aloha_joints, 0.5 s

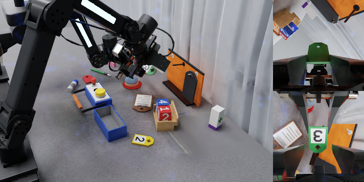R joints 17 117 84 -15 -12 87, 500 -63 162, 53 39 -76, 72 26 64, 59. L joints -13 152 84 76 61 34, 504 -21 139, 28 -96 6, 73 25 64, 43. Camera 23 -833 611, 41 74 -53, 87 -49 0
[-0.233, 2.650, 1.471, 1.329, 1.057, 0.591, 0.52, 0.291, 2.045, 1.463, -0.265, -0.210, 1.521, 0.71]

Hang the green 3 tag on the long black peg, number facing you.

[-0.233, 2.650, 1.471, 1.329, 1.057, 0.591, 0.40, 0.293, 2.104, 1.486, -0.218, -0.220, 1.522, 0.72]
